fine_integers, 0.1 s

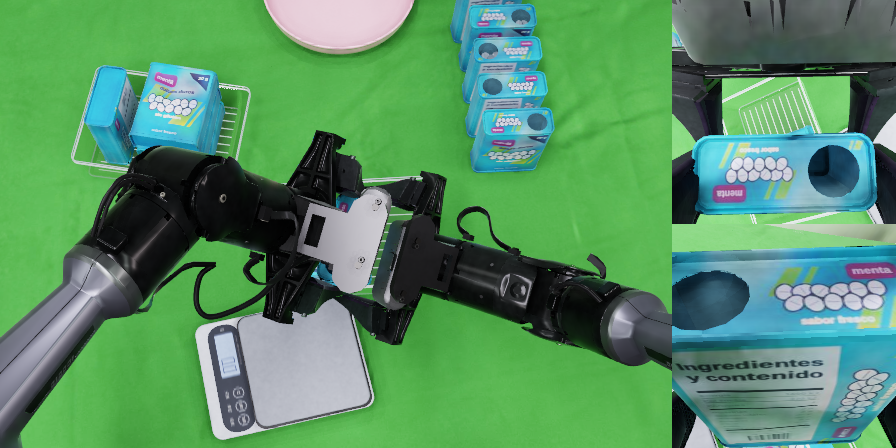R 316 -9 173, 47 78 -41, 87 -34 36, 97. L 296 -5 228, 13 -53 -84, -86 35 -36, 81. Camera 12 29 948, 38 -3 -92, -8 -100 0
31618,-896,17307,-18080,-15699,-14733,9678,29565,-471,22795,14936,-24417,8066,8074

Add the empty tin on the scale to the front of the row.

31553,-710,17672,-17850,-15633,-14884,8442,29559,-466,22803,14931,-24418,8064,7464
